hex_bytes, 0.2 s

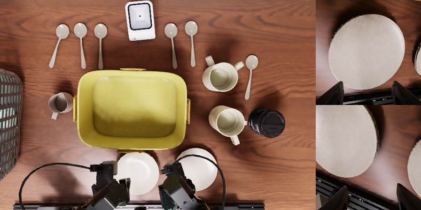R 39 907 -322, -36 93 1, 91 36 20, 48. L -104 886 -306, 32 94 12, 93 -34 14, 48. Camera 1018, 1 100 -7, 100 -1 0

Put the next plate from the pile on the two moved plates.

7CC7868F77E680B87C8028307148627F27DB88080C
